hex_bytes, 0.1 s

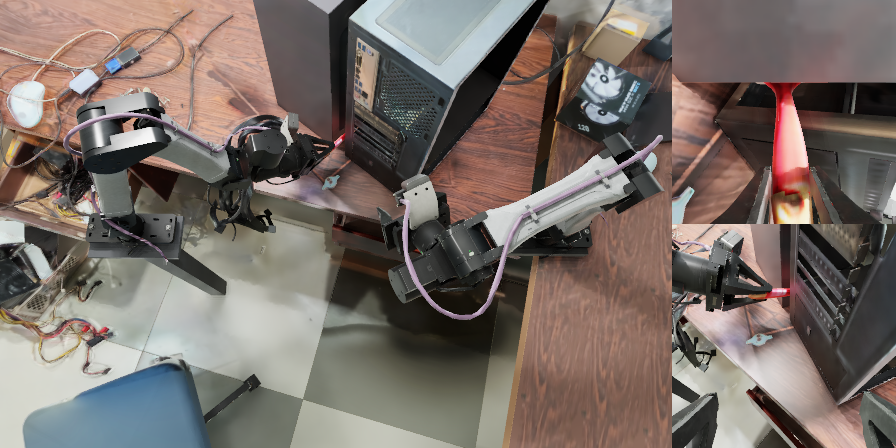R 115 757 281, -38 51 77, 90 0 44, 74. L -25 894 467, 81 38 45, 39 -92 8, 19. Camera 979, -1 95 30, 100 1 0

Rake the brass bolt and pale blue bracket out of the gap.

8008008008008008002908018077FC800800800FFF
